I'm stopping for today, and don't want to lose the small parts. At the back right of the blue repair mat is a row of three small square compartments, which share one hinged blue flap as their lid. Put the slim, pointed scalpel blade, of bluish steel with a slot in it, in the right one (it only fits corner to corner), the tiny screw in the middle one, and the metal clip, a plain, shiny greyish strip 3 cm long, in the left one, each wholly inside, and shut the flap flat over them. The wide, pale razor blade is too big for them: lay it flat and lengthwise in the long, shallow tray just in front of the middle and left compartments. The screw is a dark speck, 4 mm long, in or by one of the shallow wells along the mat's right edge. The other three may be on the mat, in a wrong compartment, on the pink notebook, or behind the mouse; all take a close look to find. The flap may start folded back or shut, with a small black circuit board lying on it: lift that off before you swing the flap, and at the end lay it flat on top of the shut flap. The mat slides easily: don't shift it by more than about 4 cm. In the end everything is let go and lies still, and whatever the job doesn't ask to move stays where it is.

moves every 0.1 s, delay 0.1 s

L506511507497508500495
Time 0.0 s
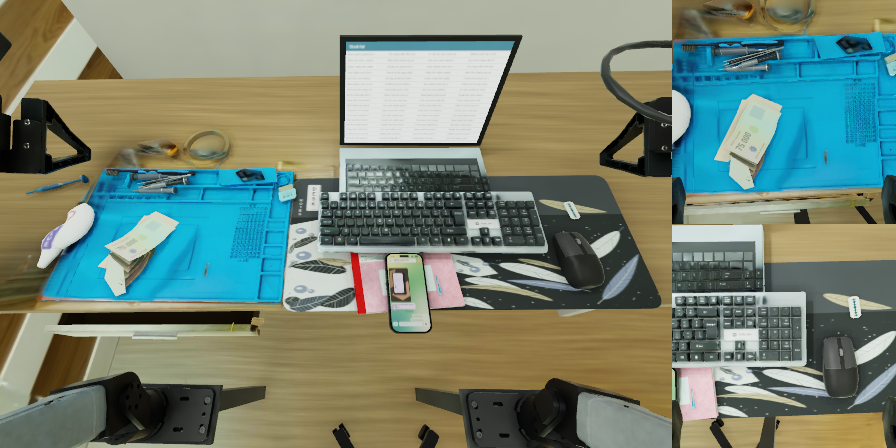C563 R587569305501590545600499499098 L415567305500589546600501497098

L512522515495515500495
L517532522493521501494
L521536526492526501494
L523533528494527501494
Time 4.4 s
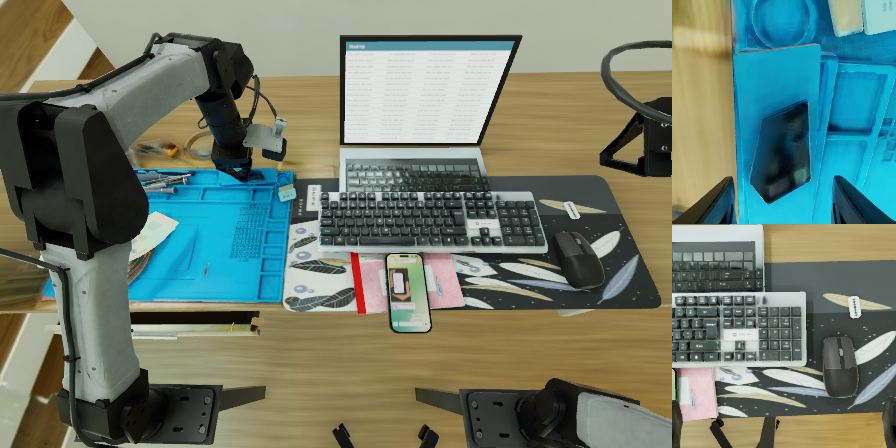C563 R587569305501590545600499499098 L449632348499600499506499400049

L500498501
L500498501
L501498501
L501498501
L501498501
L501498501
L501498501
L501498501
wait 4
L502502500501503500500
L504505501501505500500
L504507501501506500500
L504509501501506500500
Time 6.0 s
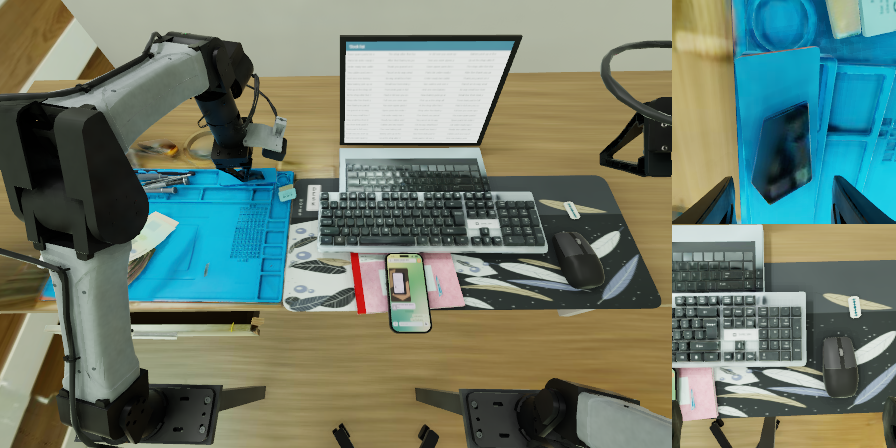C563 R587569305501590545600499499098 L449631349500600499504499400049

L504510499501504500500
L503510498500503501500
L502509498
L501506500
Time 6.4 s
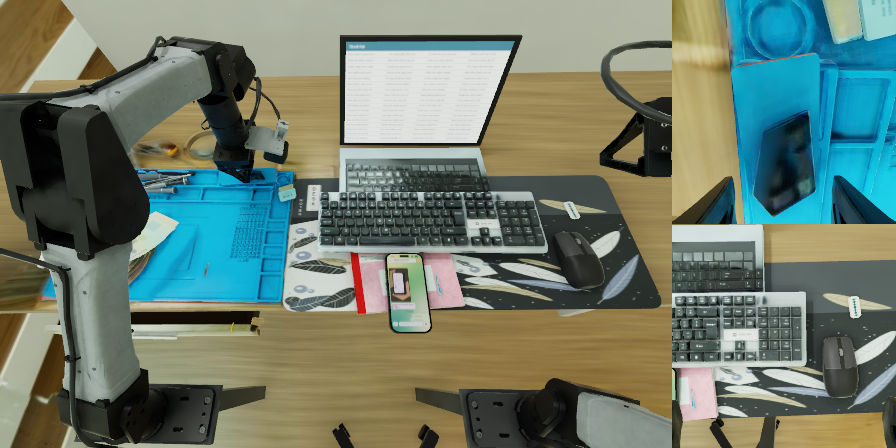C563 R587569305501590545600499499098 L450633349500600500501500400049

L501508499
L500509499
L500511498
L500511498
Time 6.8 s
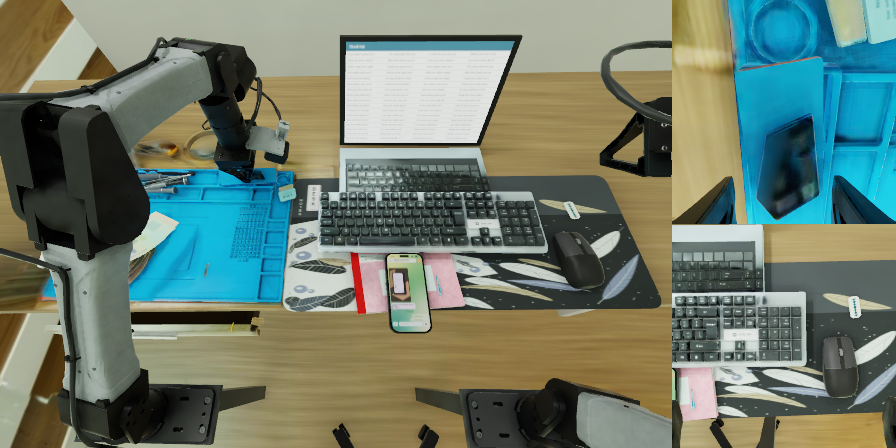C563 R587569305501590545600499499098 L450633349500600500501500400049

L500511498
L500509498
L500508498
L500508497
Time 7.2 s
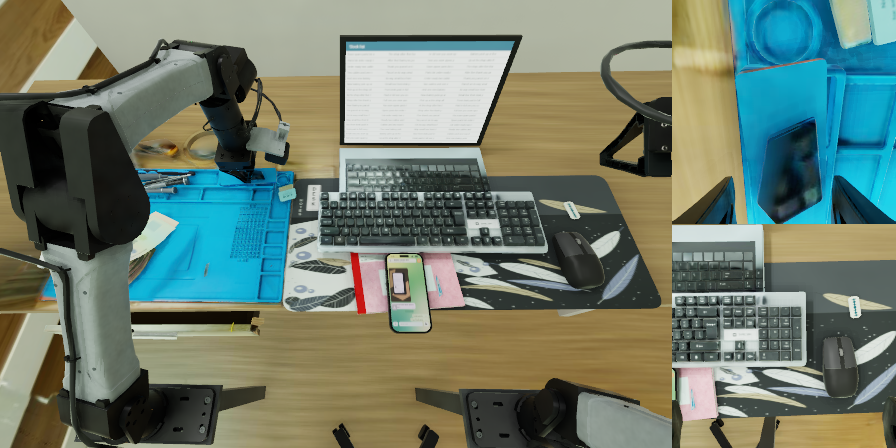C563 R587569305501590545600499499098 L450634350501600501501501400049

L500508497
L500507497
L500504499
L499503500
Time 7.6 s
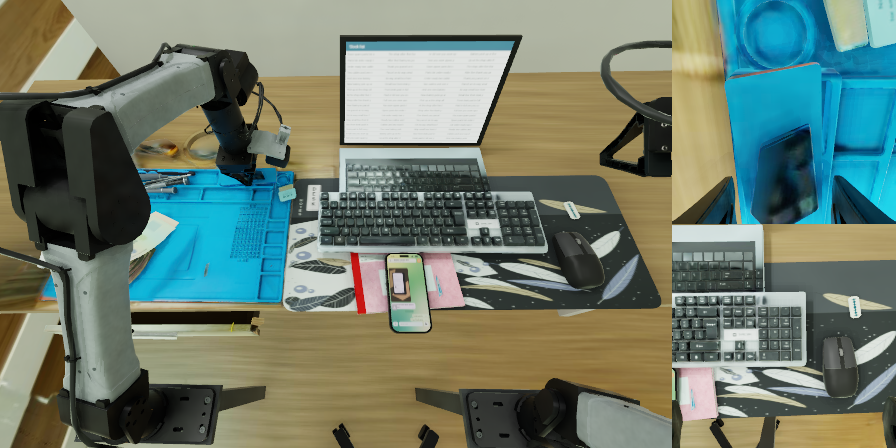C563 R587569305501590545600499499098 L451636349500600500500500400049

L498501501
L498501500
L498501500
hold
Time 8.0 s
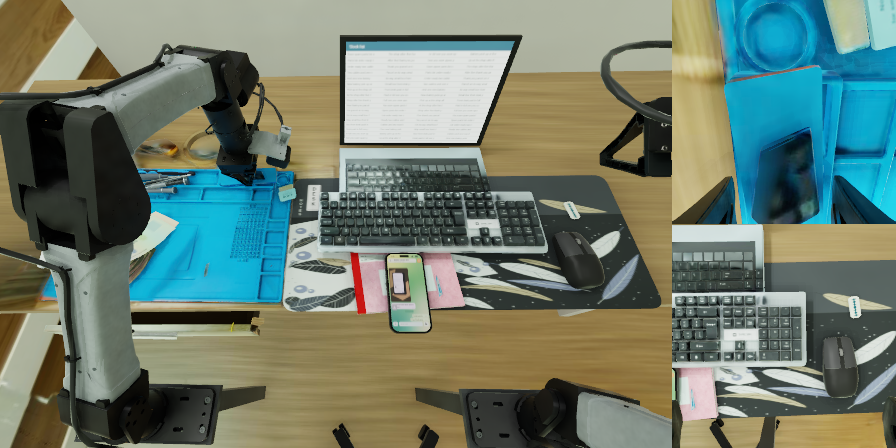C563 R587569305501590545600499499098 L451636349500600500500500400049

hold
hold
L499501499500500500494
L500501499500500500494
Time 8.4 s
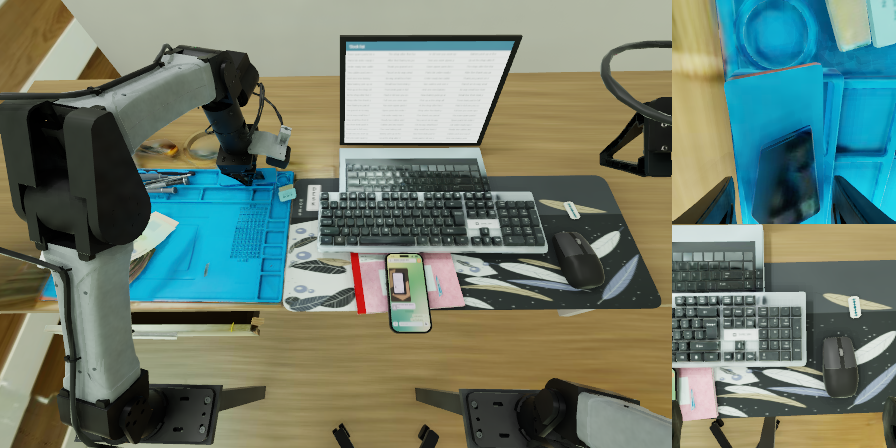C563 R587569305501590545600499499098 L450636349500600500500500400046

L500501500500500500488
L500500501500500499488
L500499501501500499488
L500499501501500499488
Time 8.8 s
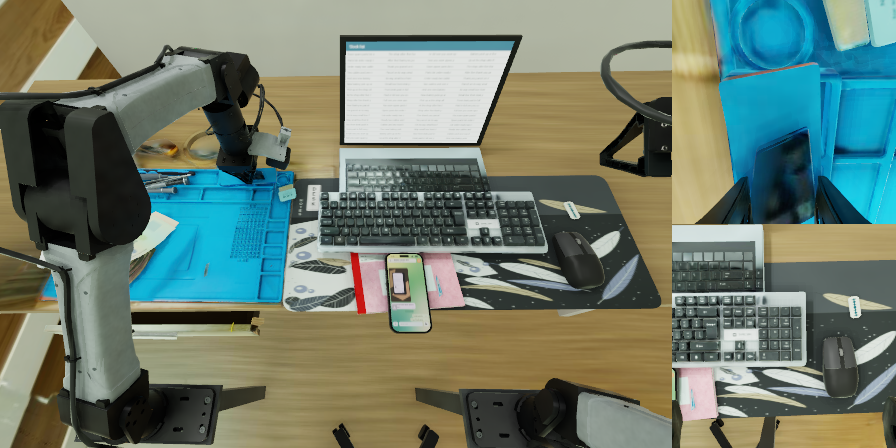C563 R587569305501590545600499499098 L450636349500600500499500400032

L501499500500500499488
L501499500500500499494
L501499500500500499494
L501499500500500499494
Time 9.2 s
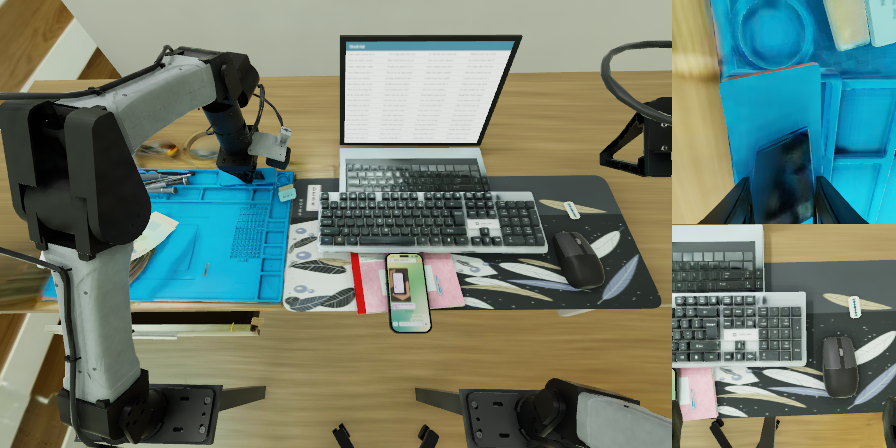C563 R587569305501590545600499499098 L450636349499600500499500400032

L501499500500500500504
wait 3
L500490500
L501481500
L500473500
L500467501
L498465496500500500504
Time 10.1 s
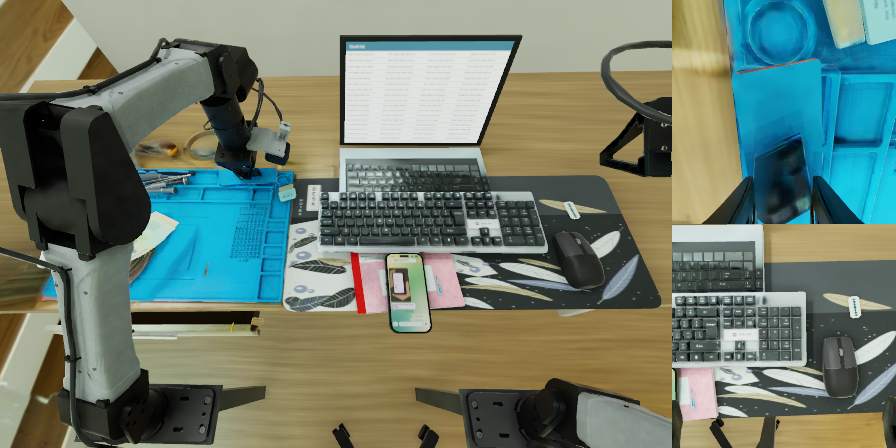C563 R587569305501590545600499499098 L451632349500600501499501400028

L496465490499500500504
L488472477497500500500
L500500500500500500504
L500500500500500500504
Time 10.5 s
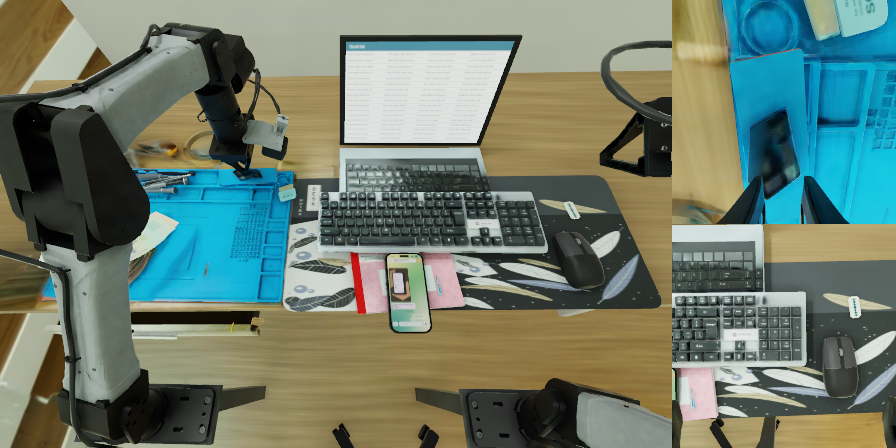C563 R587569305501590545600499499098 L450628347499600498499498400020

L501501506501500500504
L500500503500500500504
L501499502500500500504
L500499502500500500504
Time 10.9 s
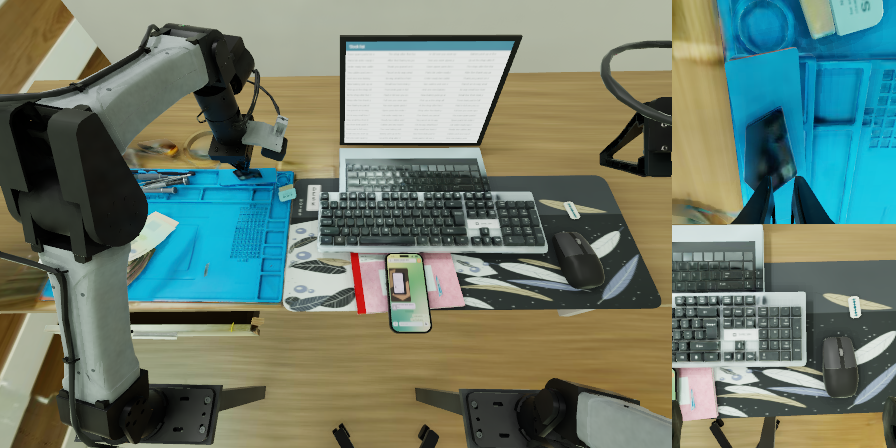C563 R587569305501590545600499499098 L450628347499600499499499400011

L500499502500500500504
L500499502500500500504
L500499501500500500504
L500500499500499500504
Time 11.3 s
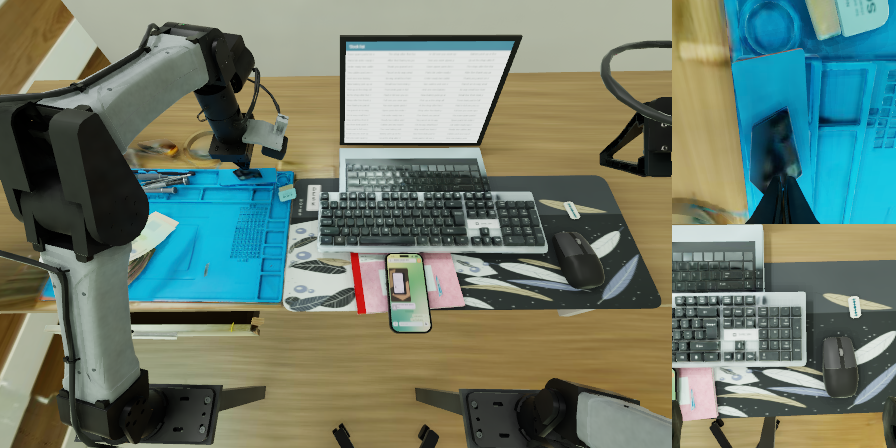C563 R587569305501590545600499499098 L450628348499600499499499400001

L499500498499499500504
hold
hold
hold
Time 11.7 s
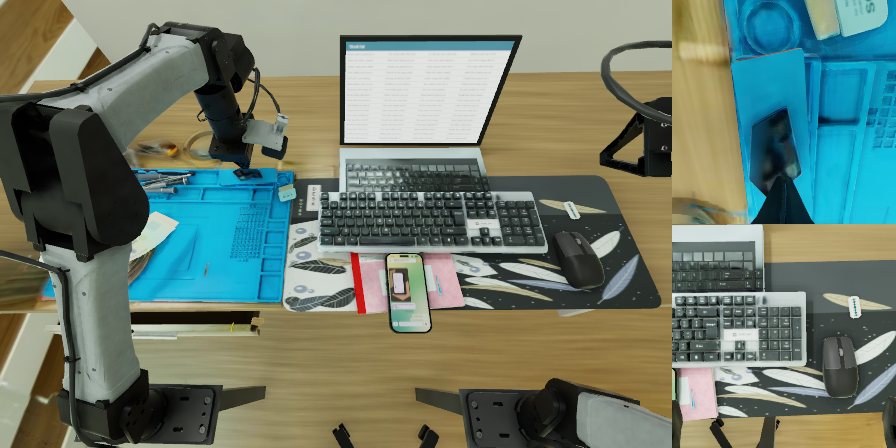C563 R587569305501590545600499499098 L450628348499600499499499400000

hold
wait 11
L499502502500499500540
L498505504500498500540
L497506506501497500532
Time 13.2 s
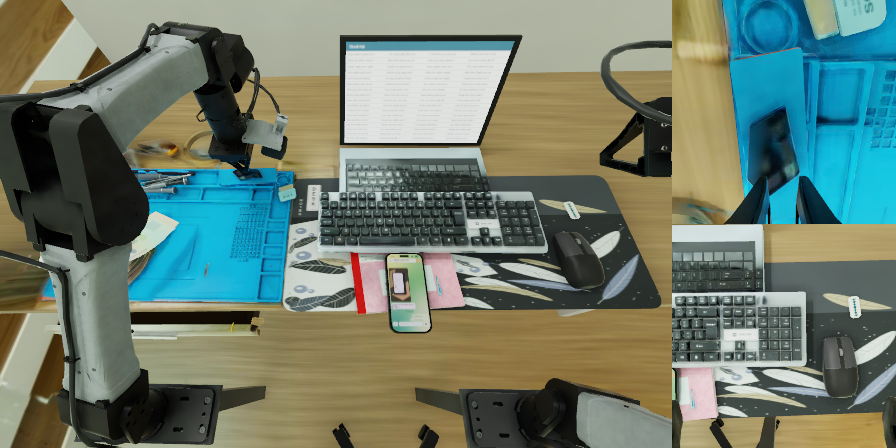C563 R587569305501590545600499499098 L450628348499600498499498400028

L497507507501496500509
L498505507502497500505
L500503507
L501501506
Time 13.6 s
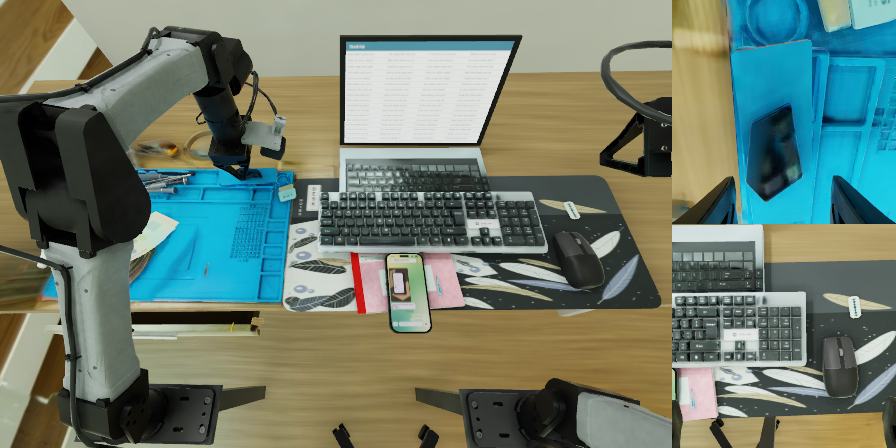C563 R587569305501590545600499499098 L449630348499600497503497400048

L501501505
L501501505
L501501505
L501501504
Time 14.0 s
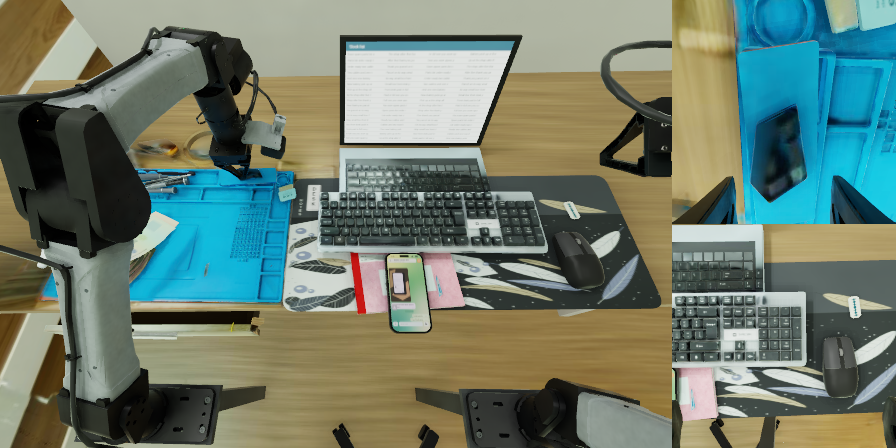C563 R587569305501590545600499499098 L449630349499600498503498400048

L501501503
hold
hold
hold
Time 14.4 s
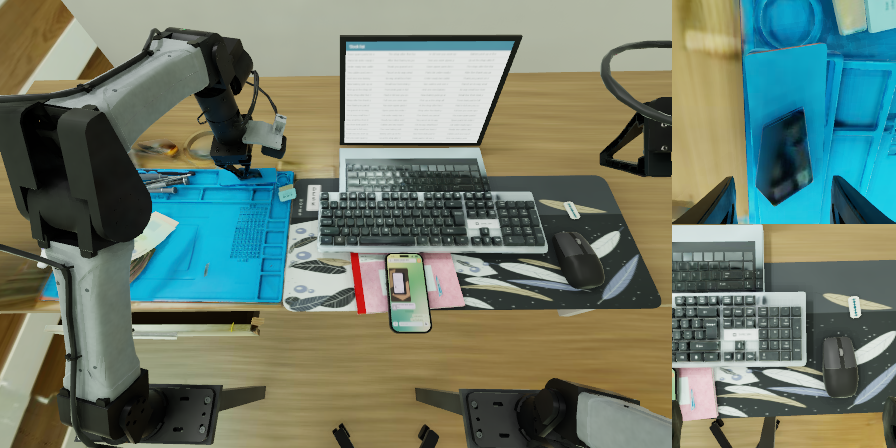C563 R587569305501590545600499499098 L449630350500600499503499400048

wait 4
L500504499
L499508499
L499510498499499500500
L499513496
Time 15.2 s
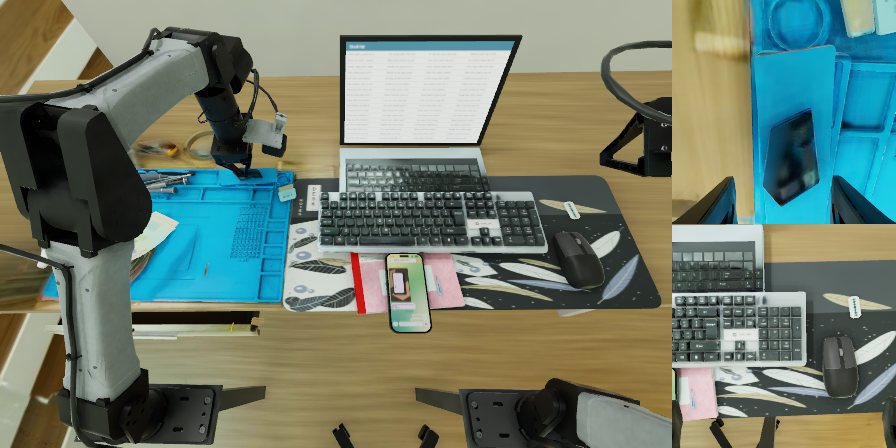C563 R587569305501590545600499499098 L449630351500600501503501400048

L499512495
L499512495
L498510495
L499509495
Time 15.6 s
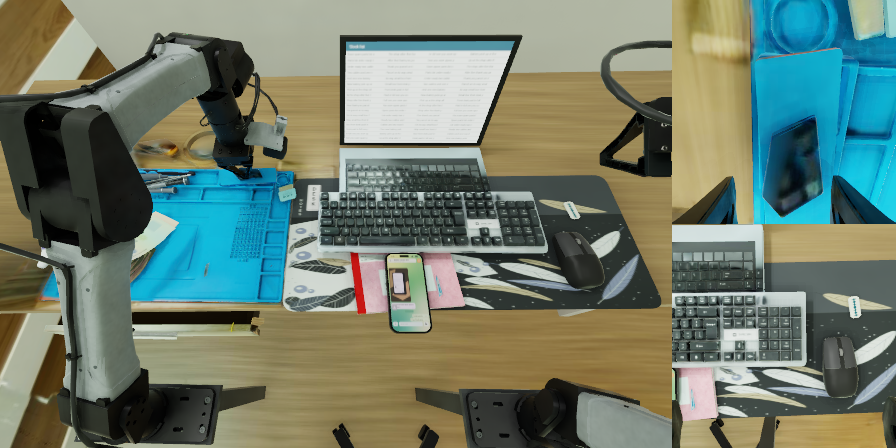C563 R587569305501590545600499499098 L449632351500600501504501400048

L499509495
L499510495
L498512494
L498512494
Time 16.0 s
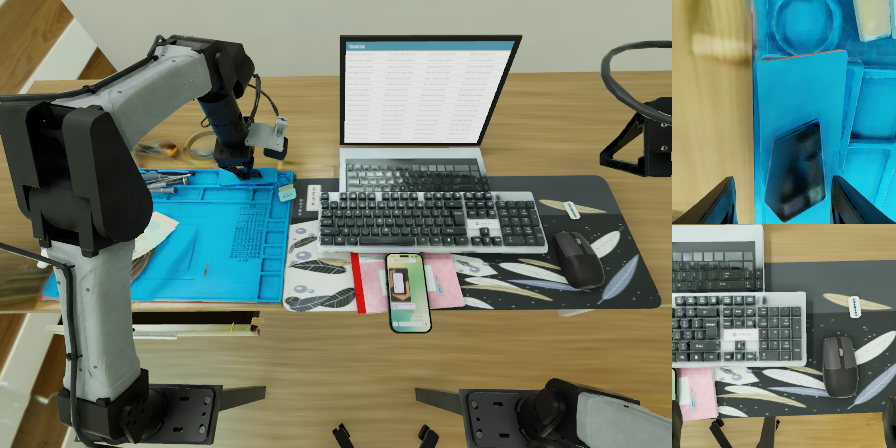C563 R587569305501590545600499499098 L449633351500600501504501400048

L498510494
L499508495
L499507495
L498506494
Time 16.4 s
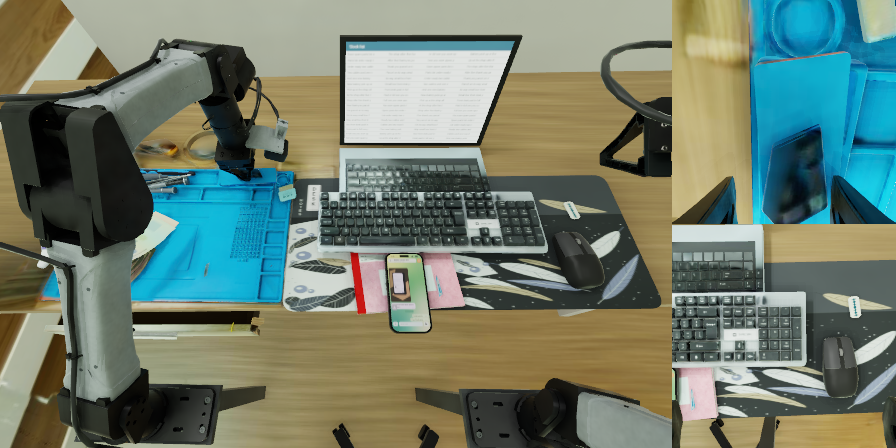C563 R587569305501590545600499499098 L449635351500600501504501400048

L498506494
L498506494
L499505495
L499502497
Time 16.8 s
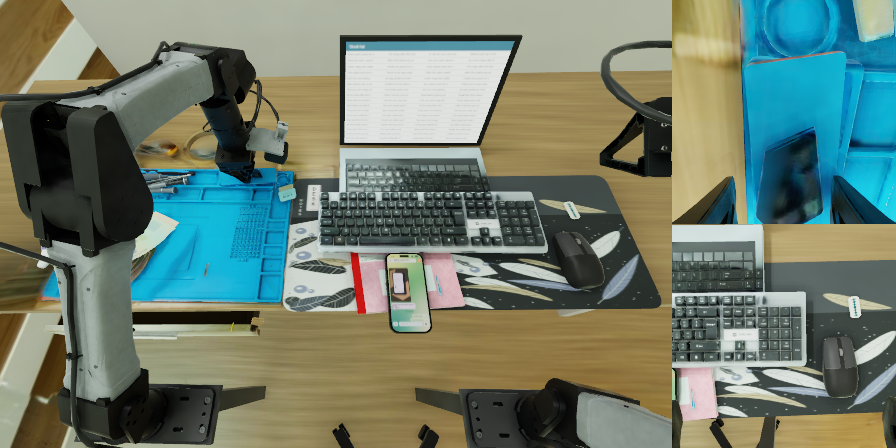C563 R587569305501590545600499499098 L449636350500600499504499400048

hold
hold
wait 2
L500500500501500500494
L500500500501500500494
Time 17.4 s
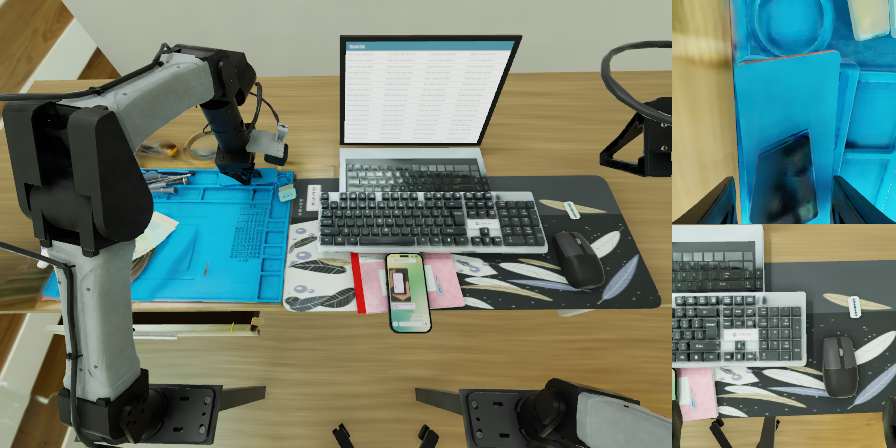C563 R587569305501590545600499499098 L449636350500600499504499400047

L500499501501500500488
L499499501501500500488
L499499502501500501488
L499499502501500501494
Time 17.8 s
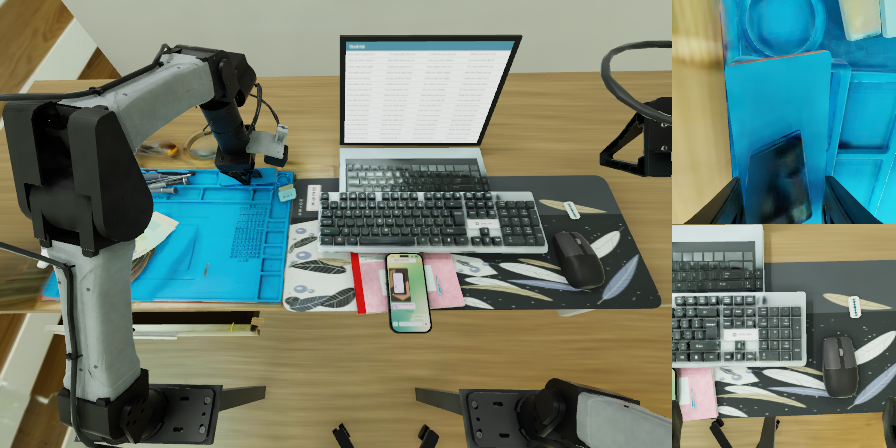C563 R587569305501590545600499499098 L449636349500600498504498400040

L499499502501500501494
L500499500500500501488
L499499500500500501494
L499499500500500501488
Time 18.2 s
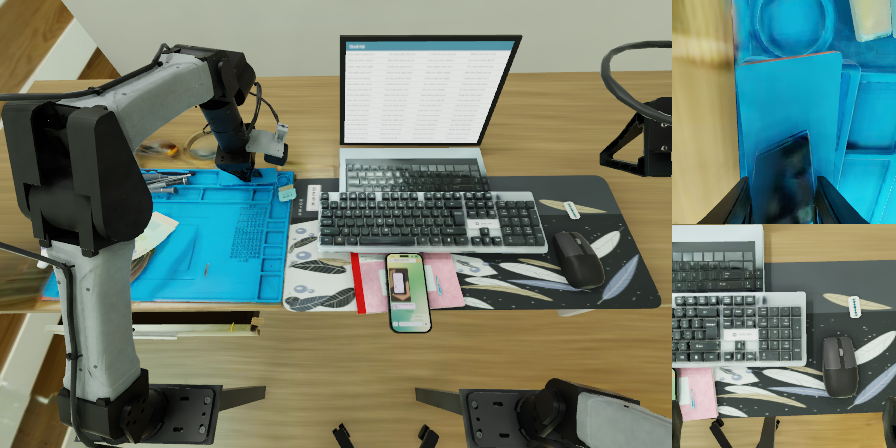C563 R587569305501590545600499499098 L449636350500600499504499400032

L500499500500500501494
L500499500500500501494
L500490500500500501494
L500481499500500501504
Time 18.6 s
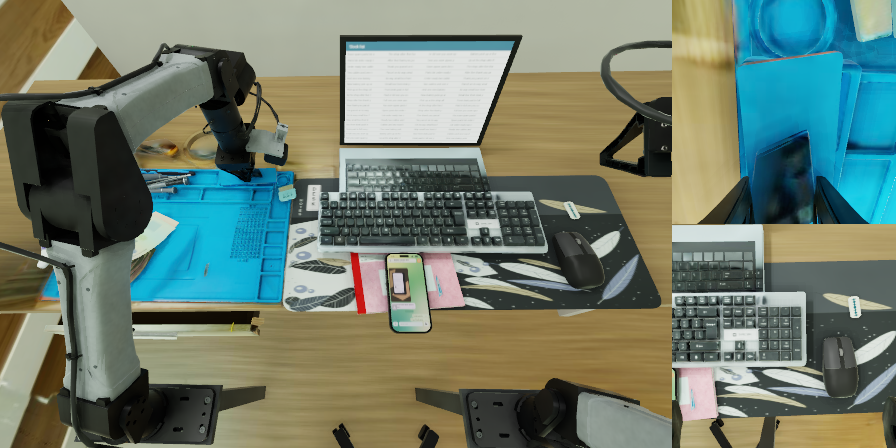C563 R587569305501590545600499499098 L449636350500600499504499400032

L499473500
L500466500
L498462497
L496462491
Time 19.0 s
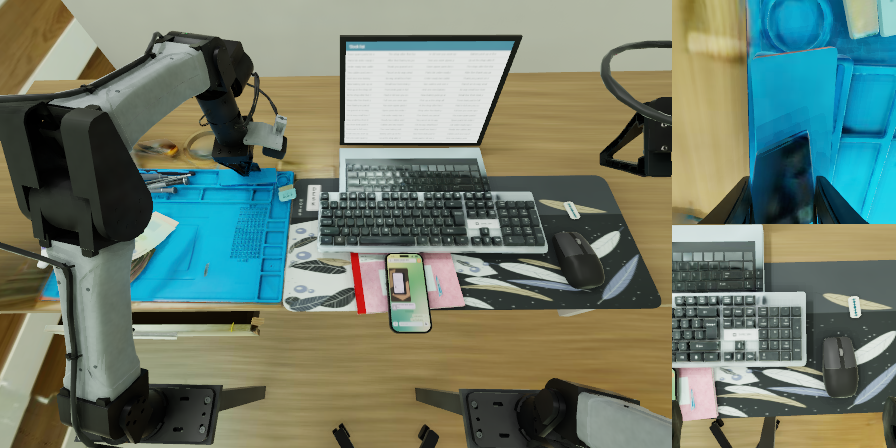C563 R587569305501590545600499499098 L449631351500600500504500400032

L489470478498500501500
L483473469498500501500
L477475461499501501500
L476476464501501500500
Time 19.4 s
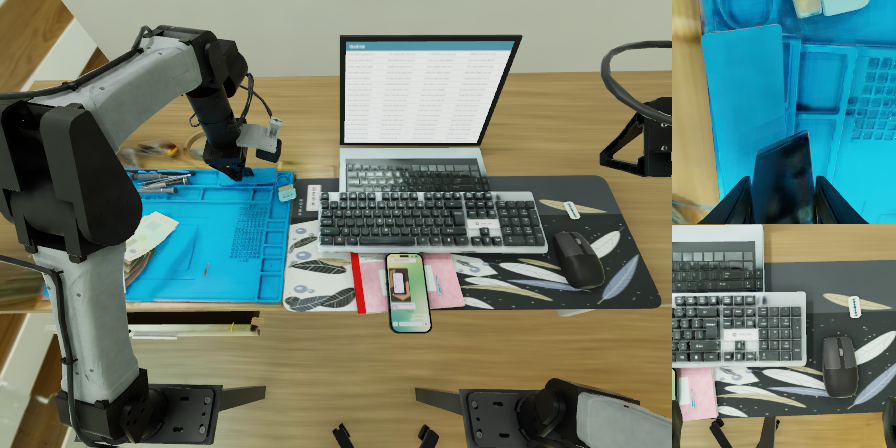C563 R587569305501590545600499499098 L446628343499600493506493400032

L483479479504502500500
L484485480504503500500
L484489478503503500500
L484490477502503500500
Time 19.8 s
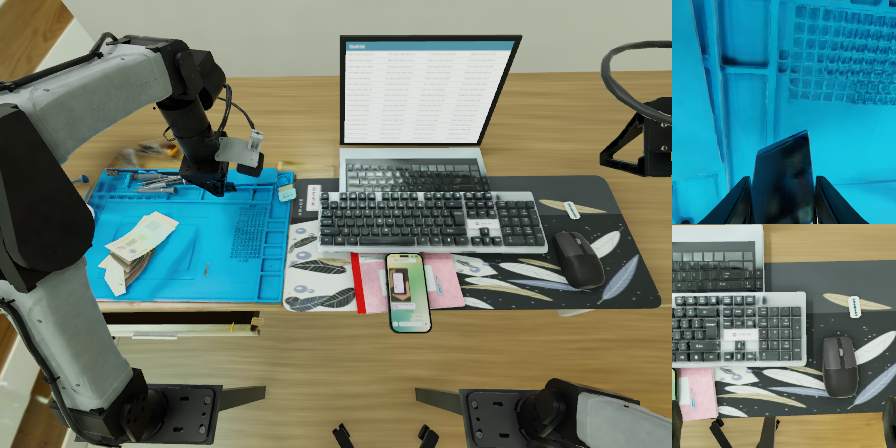C563 R587569305501590545600499499098 L440627330499599489507489401032

L486494484505503500500
L490500492507503499500
L494501495507503500500
L497502503507503500500
